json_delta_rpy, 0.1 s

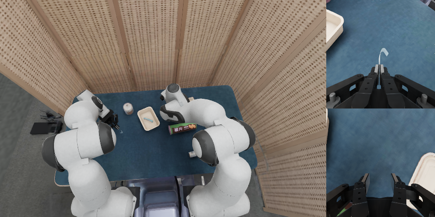R 590 -86 93, 11 -4 -99, 62 -78 10, 39. L 450 312 97, -34 -46 -82, -80 60 0, 2. Camera 61 -6 1108, 47 -1 -88, -2 -100 0

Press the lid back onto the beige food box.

{"right": {"position": {"x": 3.0, "y": -7.2, "z": 0.0}, "rotation": {"roll": -0.1, "pitch": 0.1, "yaw": -1.1}}, "left": {"grip": 0.00}}
